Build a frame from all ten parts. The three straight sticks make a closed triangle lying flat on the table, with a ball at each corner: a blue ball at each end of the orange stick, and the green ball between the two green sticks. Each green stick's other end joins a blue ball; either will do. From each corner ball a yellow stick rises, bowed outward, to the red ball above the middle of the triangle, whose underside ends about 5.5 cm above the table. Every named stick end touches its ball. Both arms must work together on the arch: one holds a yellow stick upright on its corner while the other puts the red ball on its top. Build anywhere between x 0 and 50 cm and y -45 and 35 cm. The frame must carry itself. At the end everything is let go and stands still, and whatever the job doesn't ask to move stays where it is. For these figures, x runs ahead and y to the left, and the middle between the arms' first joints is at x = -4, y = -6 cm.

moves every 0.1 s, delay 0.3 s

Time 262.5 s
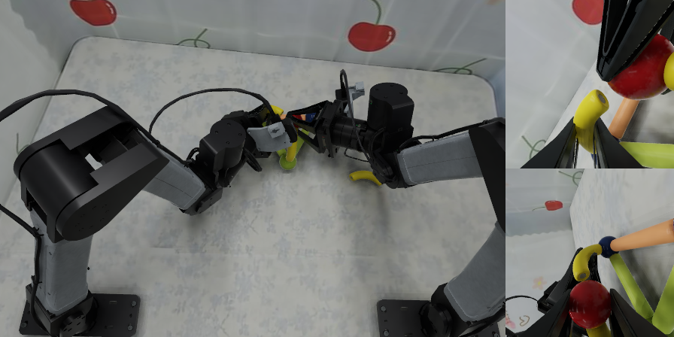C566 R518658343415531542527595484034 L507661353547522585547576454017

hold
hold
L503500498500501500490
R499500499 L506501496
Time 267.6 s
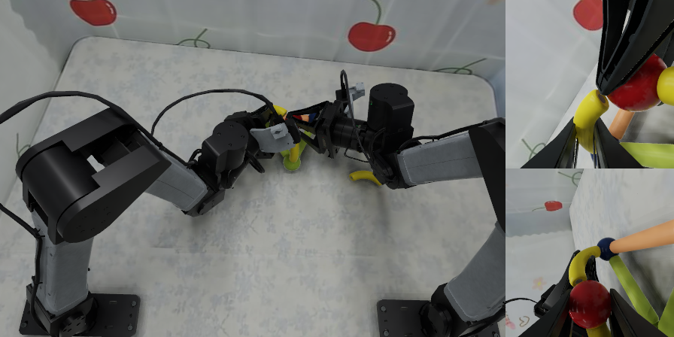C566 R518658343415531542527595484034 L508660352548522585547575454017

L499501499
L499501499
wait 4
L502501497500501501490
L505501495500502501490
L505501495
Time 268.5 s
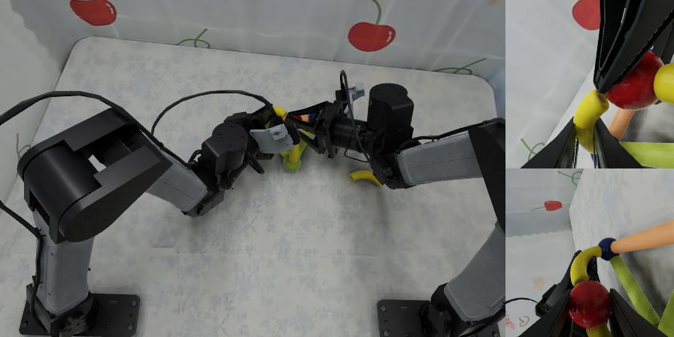C566 R518658343415532541527595483034 L508661351548522585547575454017

L505500496
L505500496
L505500496
L504500496
L505500496
L504500496
L504500497
L503500498
R501499501
R500498501
R500499501501500500519 L500499500500501500524
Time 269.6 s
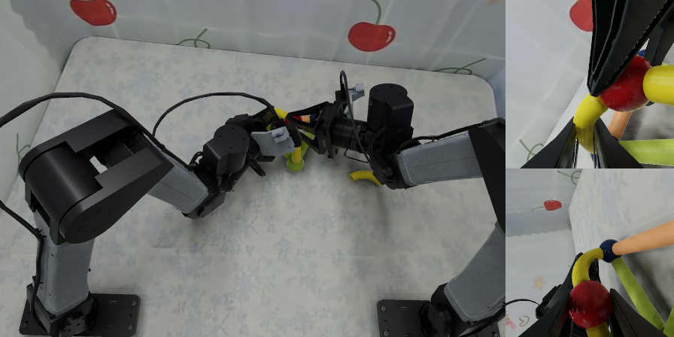C566 R518658342415532541527595483034 L509661351549522584546576454017

R500499501501499500519 L499499501500500500524
R500499501501499500517 L499499501500500500520
R501501500 L491499508500496500500
R500502499 L486499512500494500500
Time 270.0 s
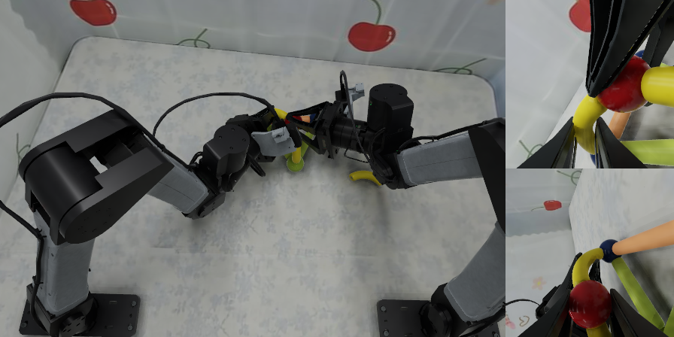C566 R518658343415531542527595484051 L512661349552522582544576452040

R500502499 L486499512500493500500
R499502498 L486499512500493500500
R500503498 L485499512500493500500
R500504498 L486499512500493500500
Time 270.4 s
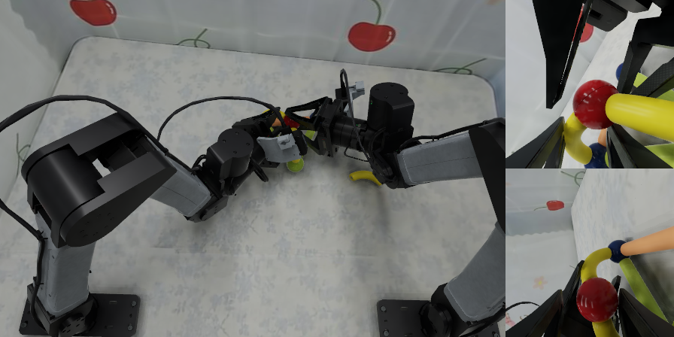C566 R517657343414530542527595485052 L513661347555522581543575450040

R501504499 L488498510500494500500
R500503499 L492497507501495500500
R500502499 L496496504501497499500
R501502500 L498496502
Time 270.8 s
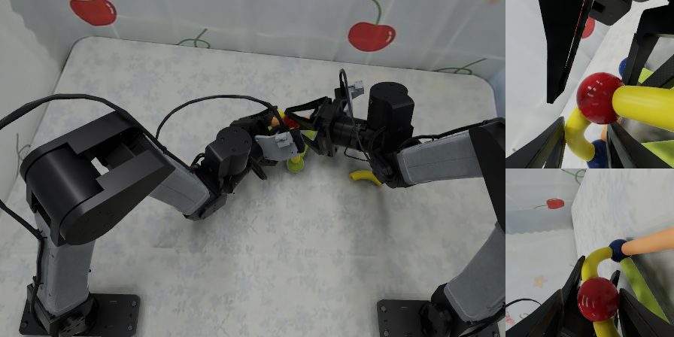C566 R517657343414531541527595486052 L511662349552523582543576451040

L500496501
L500496501
L501496501
L501496501
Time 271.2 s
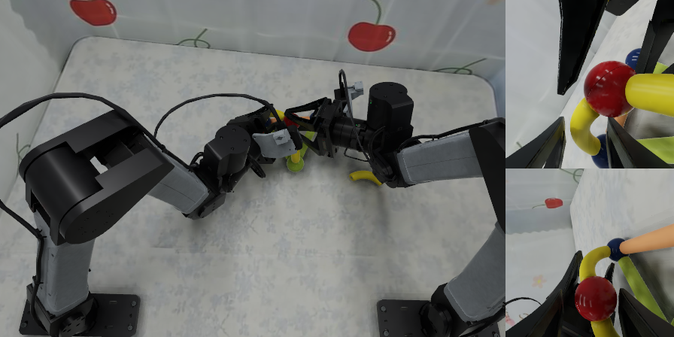C566 R517657342414531540527595485052 L510662350550523583544576452040

L501496501
L501496500
L501496500
L501497500
L501497500
L501498500
hold
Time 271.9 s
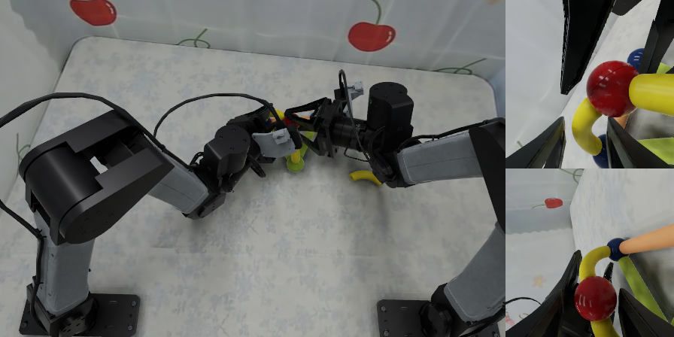C566 R517657342414531540527595485052 L510661350550523584545576453040

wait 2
R504499498 L498496496
R509498495 L495493491
R514494493501500500500 L492485487501500498500
R516490489502500500500 L491478484502500497500
R519482486503499500500 L490476480501500495500
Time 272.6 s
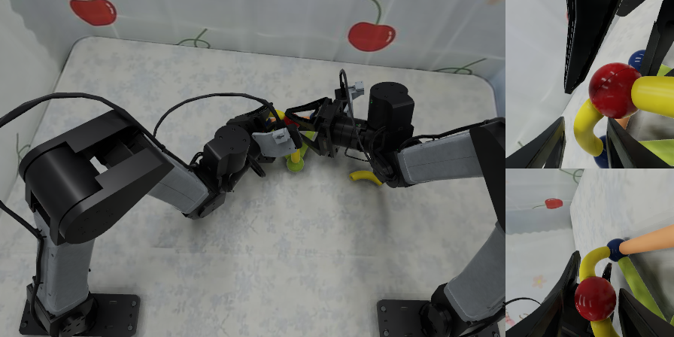C566 R518657343414531541527595485052 L509661350550522584545576453040

R521476485503499500500 L488477475499500494500
R521481489503499496500 L492491478491501488500
R518490492503499491500 L497503483484501482500
R513504499504497480500 L502509491476502474500
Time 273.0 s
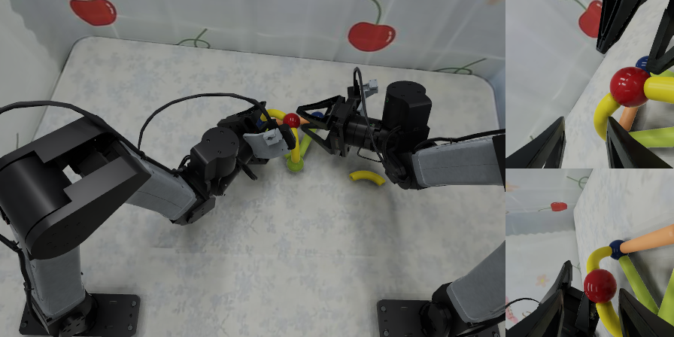C566 R525651342415529543526596488052 L505653345551519584549574454040

R510510506507496472500 L505510492471503468500
R511512509510494463500 L506508495467503464500
R513518505510492458500 L506507495465503462500
R517525495508487454500 L507508494463503463500
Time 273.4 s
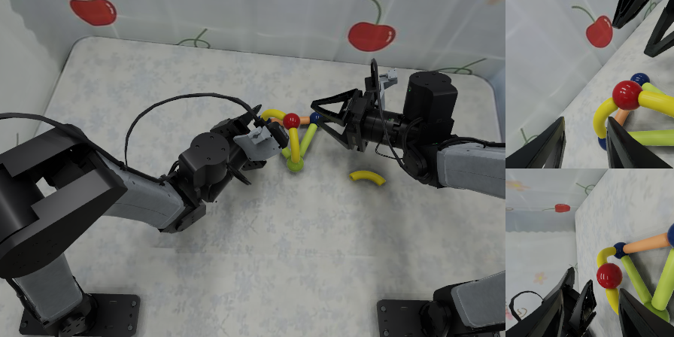C566 R529647343418536544538592496052 L505651342555519581564553444040

R519530487505483451500 L508507493461504463500
R523532477503478451500 L509505493460503463500
R526533470500475451500 L509503493460503463500
R530534465498471452500 L509501493459503464500
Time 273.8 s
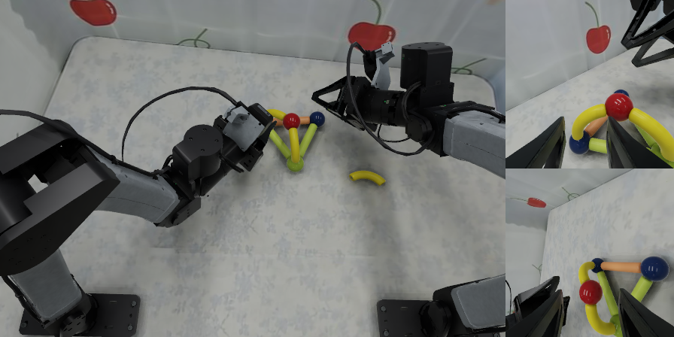C566 R532648347432559544570570514052 L505652342562522575576506435040

R531533463496469453500 L508500493458503465500
R533531463495466456500 L507499493457502466500
R533529462493464458500 L507498492457502467500
R535526462491462460500 L507499491456502469500
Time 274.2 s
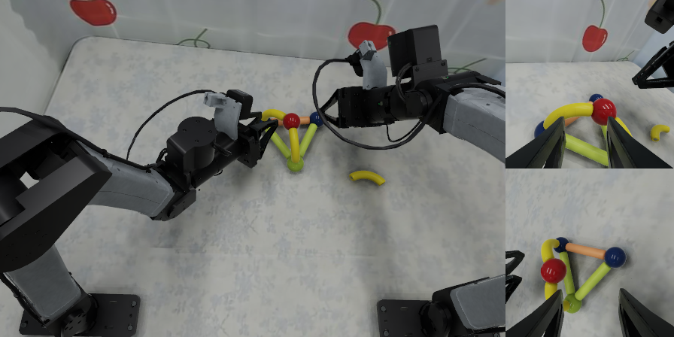C566 R538653342453582534586534537052 L506653341571524566569455443040

R534523462489460461500 L506500491455502470500
R535519463487459464500 L504503490455502473500
R535516463485458465500 L503507489456502475500
R535511464484459469500 L503506490463502481500
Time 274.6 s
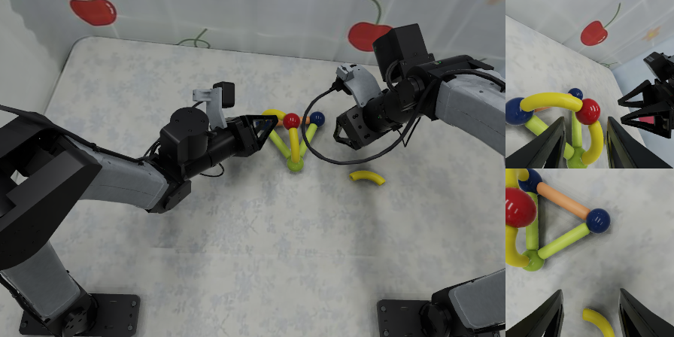C566 R546658334477595519575505566052 L507653340578525557548418471040

R533507465483460471500 L504505491470502486500
R528504469484468476500 L504504493480502492500
R523502474485474481500 L504503495488502496500
R517502479488484486500 L503502496494502498500
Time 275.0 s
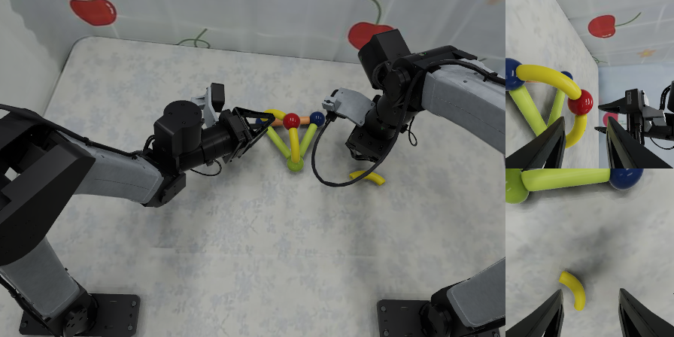C566 R554661328500600506544495589052 L507654338583527549528404504040

R513502483491490490500 L502501497497502499500
R509502485493495493500 L502501498
R507502486493497494500 L502501498
R506502486493498495500
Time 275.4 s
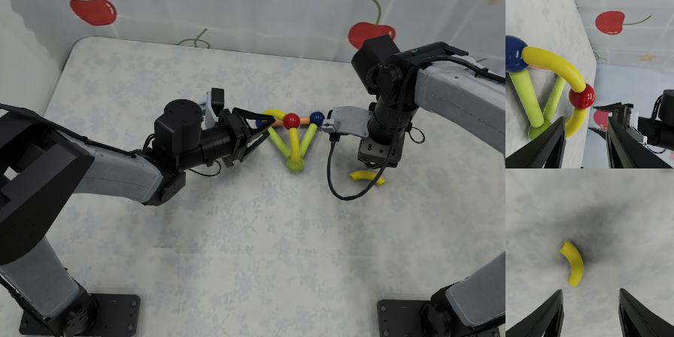C566 R558661325511599501525497597052 L507654337584528546524404514040

R506502486493499495500
R504502488494499496500
R503502492496500497500
R502501495
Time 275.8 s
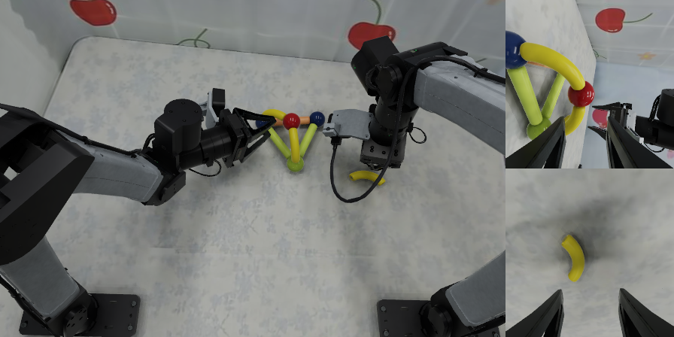C566 R559661323513599498523499597052 L508654337585527545524404514040

R501500498
hold
hold
hold
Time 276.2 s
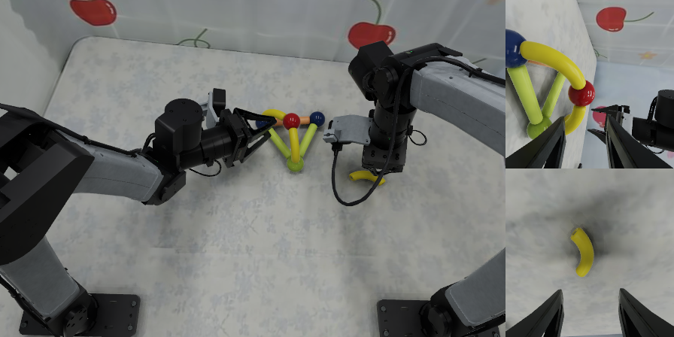C566 R560662321516599495522502598052 L508654336585528545524404514040

hold
R499511500501500501489 L507503504500501501517
R499523499501500501489 L514506508500502502517
R499533498501500501493 L520511510500503502509
R499538498 L523519508498503503500
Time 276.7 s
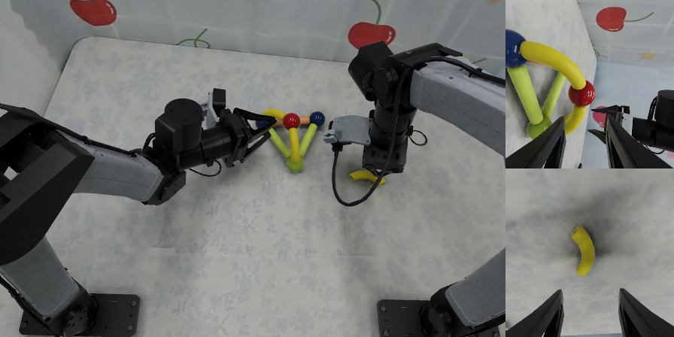C566 R560662321516599495522502598048 L508654337585528545524404514048

R498533502 L519521503497503503500
R497528505503500501500 L516518500497502503500
R497521506503500501500 L513513500498501502500
R497518505503501501500 L512513501
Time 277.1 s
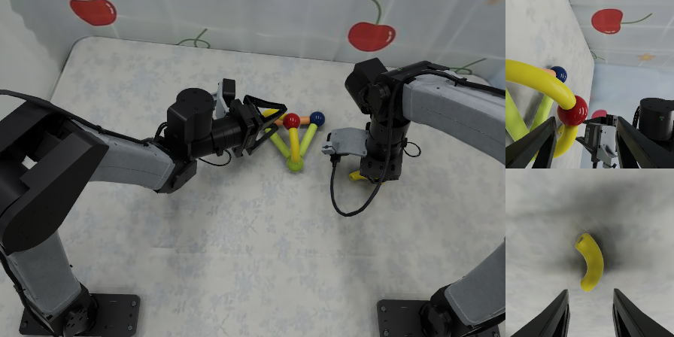C566 R561671319517598492522504598041 L514655342586527544524404512056

R498513503 L512514502
R499509502 L511514502
R499506501 L508512500
R500505500 L505510499
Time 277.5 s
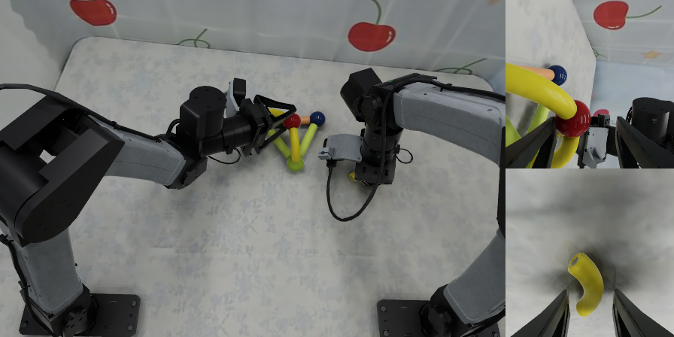C566 R560676320516598494522502598041 L517656343586528542525404512056

R500505499 L503510499
R500505499 L503509499
R500504499 L503509499
R500503499 L502509499
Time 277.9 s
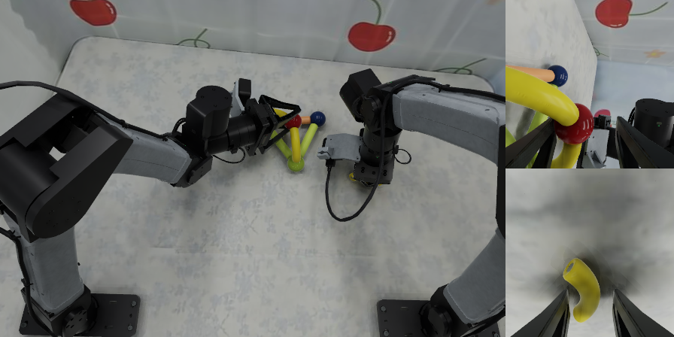C566 R560677320516599495522501598041 L519657343587528541525404512056

L502509499
L500506499
L500503500
hold
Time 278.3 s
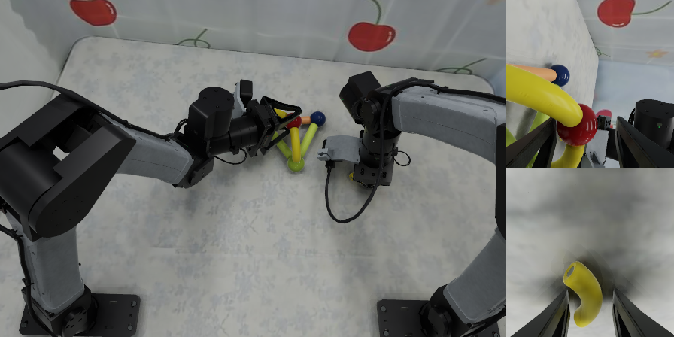C566 R560678320516599495523501597041 L520658343586529541526404513056

hold
hold
R501500500500500500460 L501499500500500500460
R501500500500500500460 L502499501500501500460
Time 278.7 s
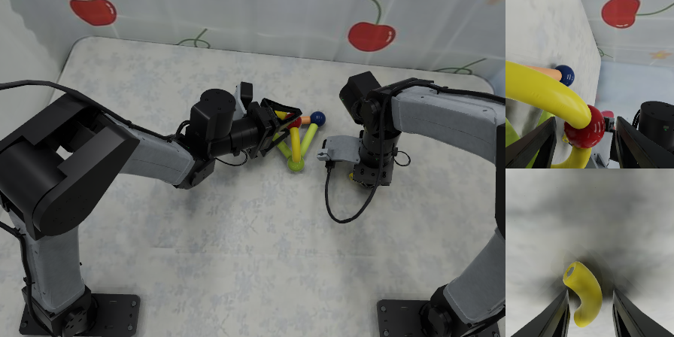C566 R560678320516599495523501597041 L520659343586530542527405514056

R500500498499500501482 L502499501500500500463
R500500498499500501484 L502499501500501500467
R500500498499500501484 L501499500500501500467
R500500498499499501484 L501499500500501500467
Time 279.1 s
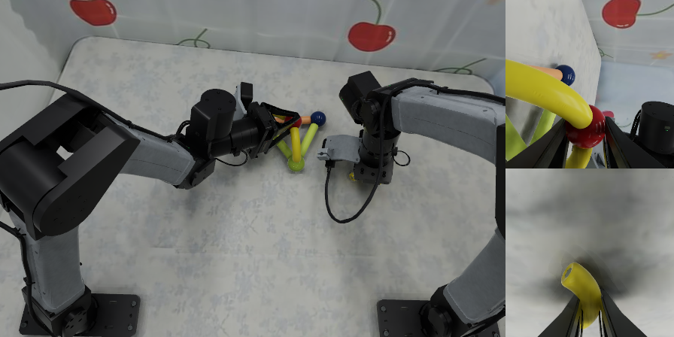C566 R560678321517599496523500597018 L520659343586530542527405514034

R499482501501499501490
R497465505503499502490
R490452517511501507490
R483443532519503512490
R475446549529505518490
R470452560535506522490
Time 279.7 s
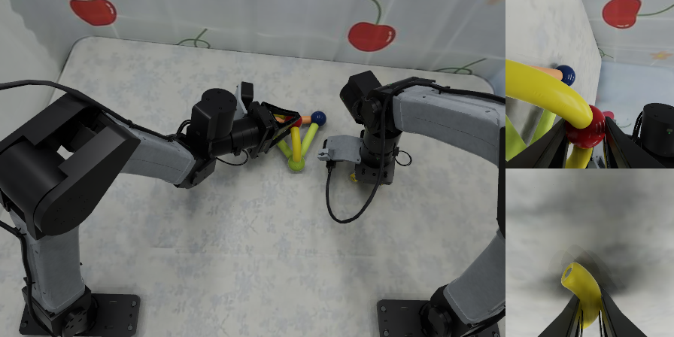C566 R560673321516599497523499597018 L520659343586530542527405514034

R467456570540507526490
R465457575542506528490
R467465572541505527490
R468470570539504526490
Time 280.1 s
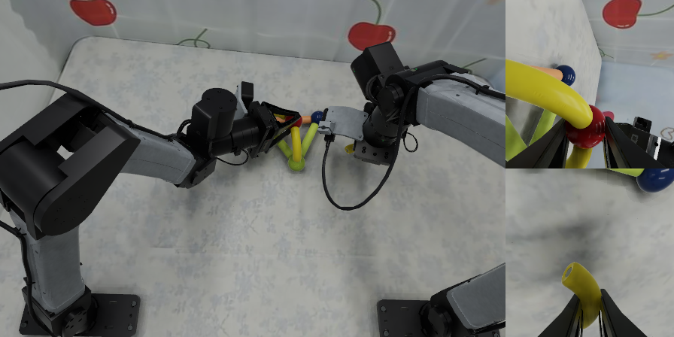C566 R554663331501598519527481594018 L520659343586531542527405514034

R472469563538503525490
R474465559538502524490
R478466551537501523490
R481467543537501522490
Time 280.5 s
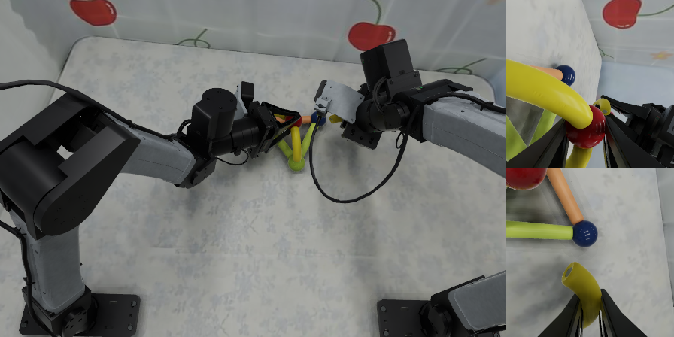C566 R545660347481584551538459583018 L520659343586531542527405514034

R485464535536500521490
R487458530537500521490
R489452524536499520490
R490450519535499519490
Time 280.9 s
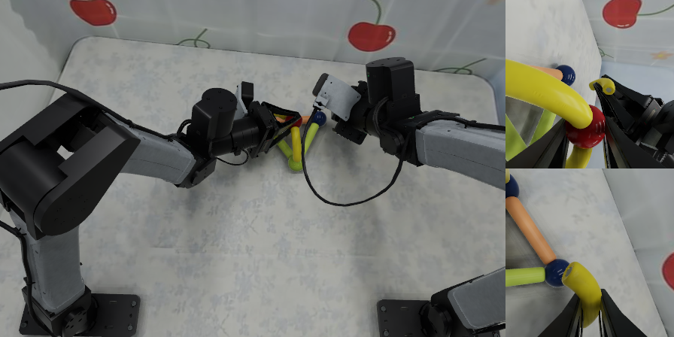C566 R541662354469565569547447571018 L520659343586531542527405514034

R491453515531499516490
R491457512527499514490
R490469509522500511490
R487479506518500509490
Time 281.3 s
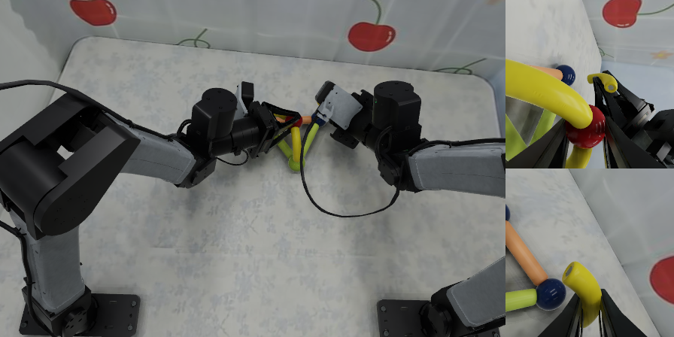C566 R539660356460544580554440560018 L520659343586531541527405514034

R487486504514500508490
R486488504513500506490
R489483506512501506490
R490481508512501506490
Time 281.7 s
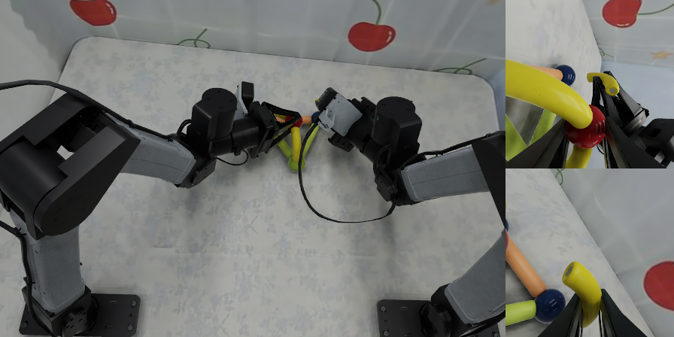C566 R537662354457535583556438555018 L520659343586531541527405514034

R494477509511502506490
R496478509509502505490
R498479508508502504490
R498479508508502504490
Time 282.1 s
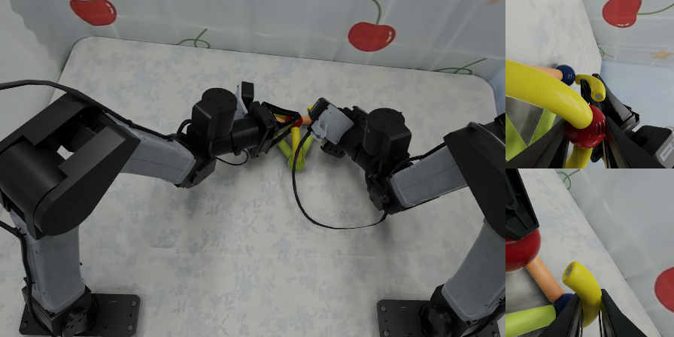C566 R534663354455532584556437554018 L520659343586531541527405514034

R498479508508502504490
R498479508508502504490
R498481508507501504490
R499485507506501503490
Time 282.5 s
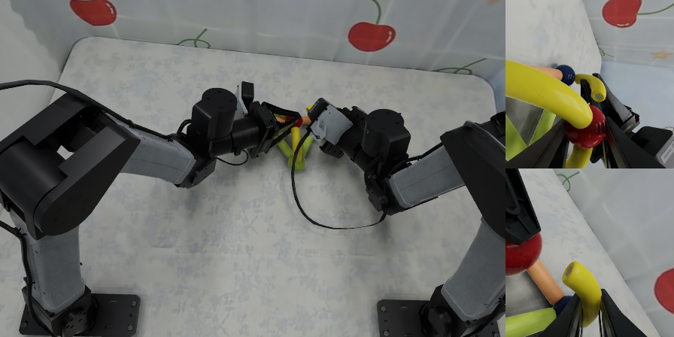C566 R534663354455531584556437553018 L520659343586531541527405514034

R499489506504501502490
R499492505503501501490
R500497503
hold
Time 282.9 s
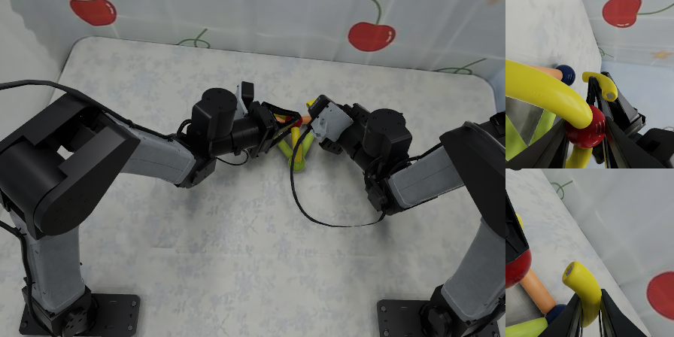C566 R533659355455525586558436549018 L520659343586531541527405514034

hold
R500502499
R500502499
R500502499
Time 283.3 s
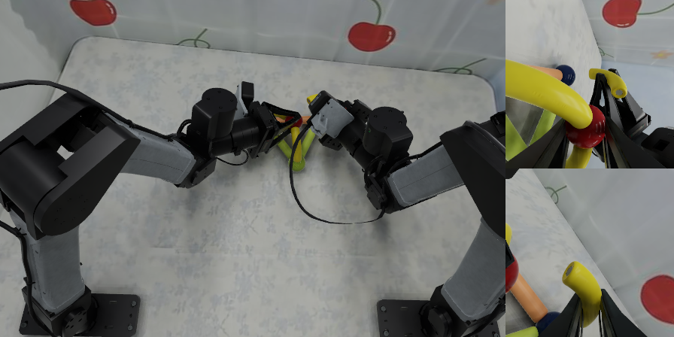C566 R533657356455523586559435548018 L520659343586531541527405514034

R500502499
R500502499
R500502499
R500502499
R500502499
R500502499
R500502500
R500502500
R500502500
R499504499500500501490
R498505498500500502490
R497506497501500503490
R497503497503501505490
R498499497504501505490
R499498497504501505490
R500494499504501504490
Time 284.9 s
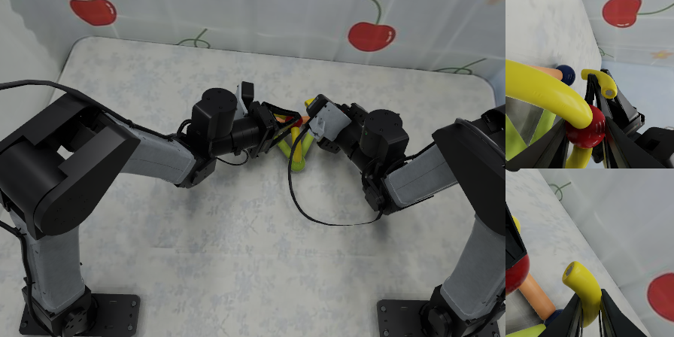C566 R532661355455524586559436549018 L520659343586531541527405514034

R501495499503501503490
R501495499502501503490
R501496498
R501497498
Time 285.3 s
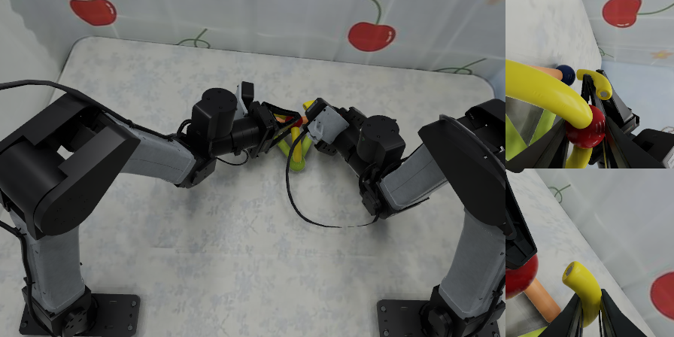C566 R532661355455522587561437548018 L520659343586531541527405514034

R500498498
hold
hold
hold
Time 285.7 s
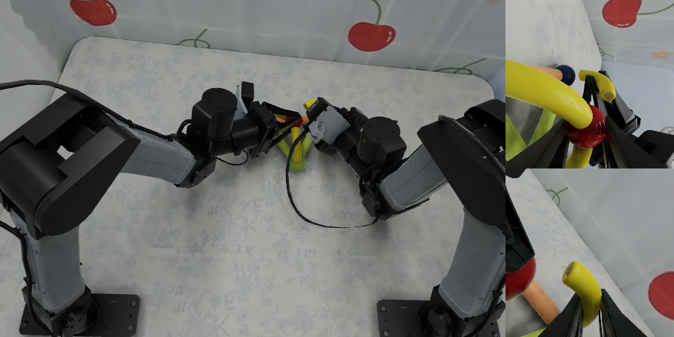C566 R532660355455520587563437546018 L520659343586531541527405514034

hold
hold
R501503500
R501505500499499499490
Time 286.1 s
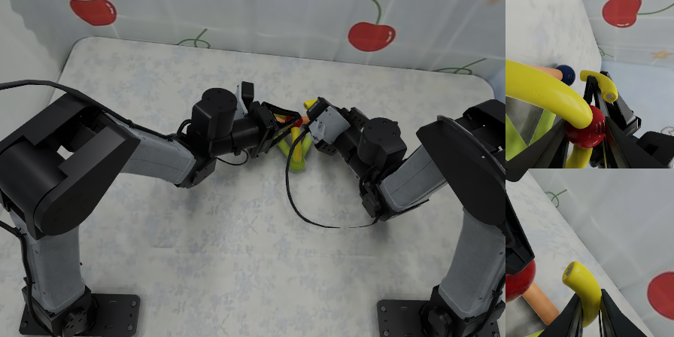C566 R532660355455519587563438546018 L520659343586530541527405514034

R501506500
R501506500499500499490
R500504500
R501502500
hold
R500502500
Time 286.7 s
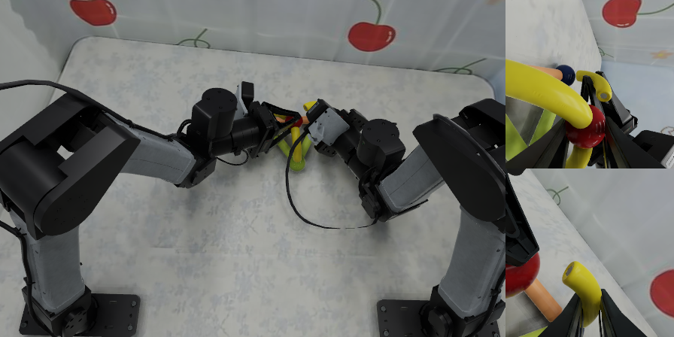C566 R532661354455520587563438546018 L520659343586530541527405514034

R500502500
R501502500
R501502500
R500502500
R500502500
R500502500
R500502500
hold
R500502500
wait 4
R500503500
R501505500498499499490
R501507499
R500508499
R500508499
R500508499
R500507499
R500507498
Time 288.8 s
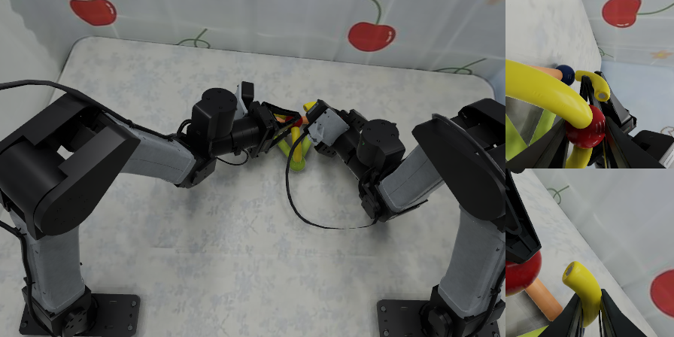C566 R532662354455520587562437546018 L520659343586530541527405514034

R499507498
R500507498
R500507498
R500506499
R499504499
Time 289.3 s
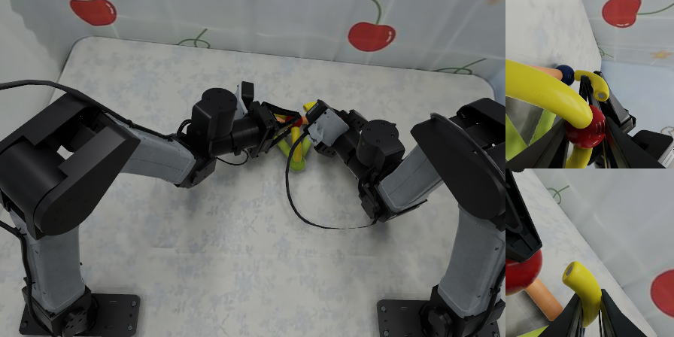C566 R532662354455520587562437546018 L520659343586530541527405514034

R499503499
R500503499
R500503499
R499503499
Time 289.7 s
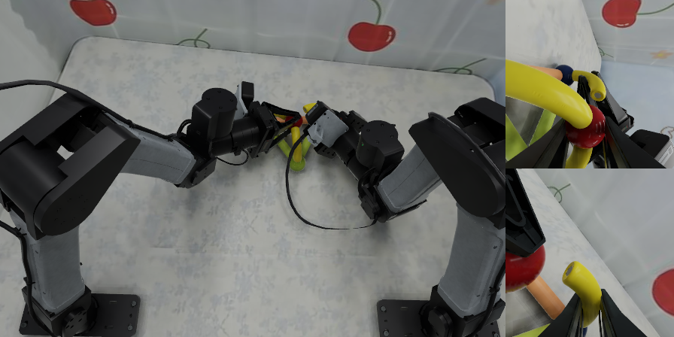C566 R532663354455521587562437547018 L520659343586530541527405514034

R499503499
R500503499
R500502499
R500503499
R500502499
R500502499
R500502499
R500502499
R500502499
hold
R500500500
R500498500
R499496499500500499490
R499494499500499498490
R499493498502498496490 L500499500
R500491499504497494490 L500498500
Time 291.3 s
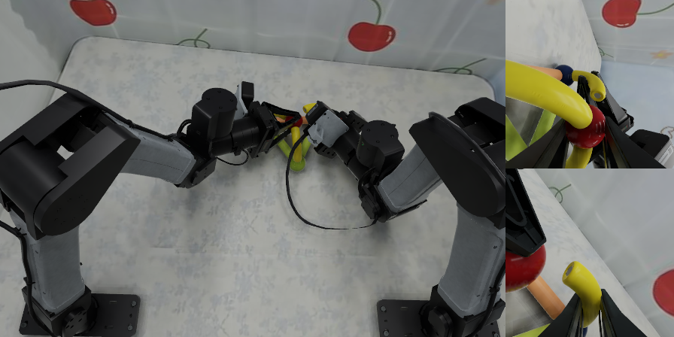C566 R532663354455521587562437547018 L520659343586530541527405514034

R499491498506495493490 L500498500
R500490498508495492490 L500497500
R500489499508495493490 L500496500
R501489499508496494490 L500495500
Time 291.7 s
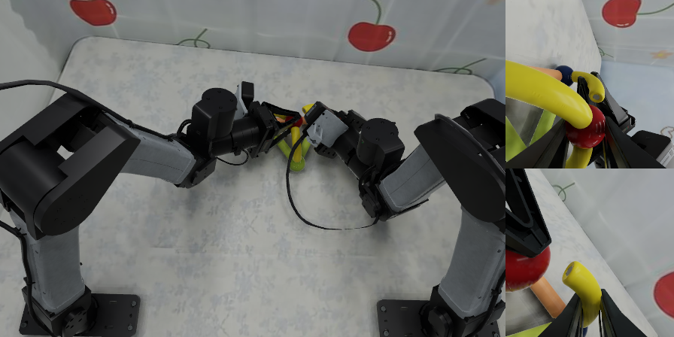C566 R531663354453523585558435549018 L520659343586530541527405514034

R502488500507498496490 L500496500
R502488501507499498490 L500496500
R503488501506500499490 L500496500
R503488501506501499490 L500496500
